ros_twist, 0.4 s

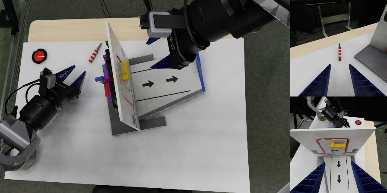R 382 -135 275, -15 74 -65, 98 20 -1, 61. L 418 139 46, 83 -43 -34, -46 -89 0, 44. Camera 155 -203 856, 21 13 -97, 3 -99 -13

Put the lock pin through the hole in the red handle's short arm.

right_twist: {linear: {x: 0.000, y: 0.000, z: 0.000}, angular: {x: 0.00, y: 0.00, z: 0.00}}
right_gripper: {position: 0.060}
left_twist: {linear: {x: 0.036, y: -0.023, z: -0.039}, angular: {x: -0.01, y: 0.02, z: 0.00}}
left_gripper: {position: 0.027}
